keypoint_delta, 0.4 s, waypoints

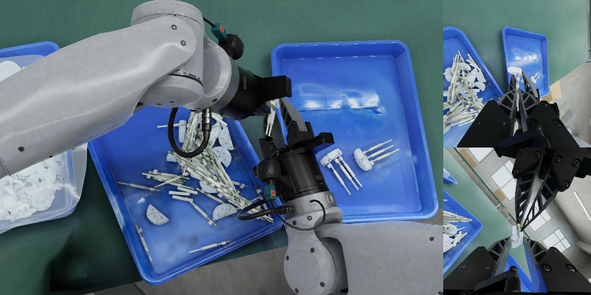R 82 750 359, -24 -8 97, 64 -77 9, 19. L 66 727 329, 48 87 13, 88 -48 -6, 3. Camera 887, 0 93 36, 100 0 0

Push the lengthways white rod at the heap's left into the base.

R497499498510484502486514499 L497499506494503504502499503
